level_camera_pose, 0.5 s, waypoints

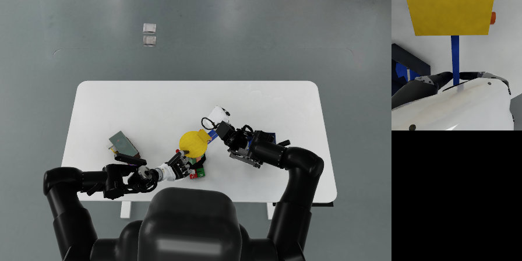R 82 1090 489, 16 98 13, -64 0 77, 7, tips -20 121 198, -21 157 219, -32 110 174, -53 115 167, -72 125 156. L -49 1054 363, 59 -1 81, 2 100 -1, 6, tips 30 120 189, 33 164 198, 39 126 149, 60 131 142, 82 135 135. Camera 1221, -2 92 40, 100 2 0
R520773372516598513436500577007t500500500i500500500m500500500r500500500l500500500 L488764341559499581502600499006t500500500i500500500m500500500r500500500l500500500

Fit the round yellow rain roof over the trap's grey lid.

R520773372516598513436500577000 L489764342559499581502600499000t500499500
